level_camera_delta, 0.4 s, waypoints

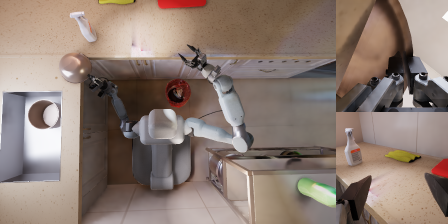R 128 946 428, -73 8 68, 68 0 73, 71. L -490 1121 334, -30 -93 20, 78 -37 -50, 5. Camera 1942, 4 100 8, 100 -4 0

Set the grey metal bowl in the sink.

R500500500500500500499 L498493501500500499495
